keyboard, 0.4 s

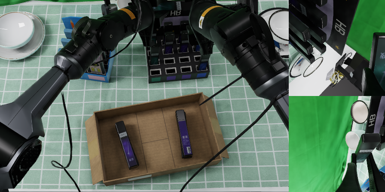R 95 550 429, -20 68 71, 14 74 -66, 58. L 34 616 495, 59 46 66, -15 -74 65, 22. Camera 851, -1 92 39, 100 1 0

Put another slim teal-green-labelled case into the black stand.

R> d5 f20 w31 i1 q1 l1 x19 L> x22
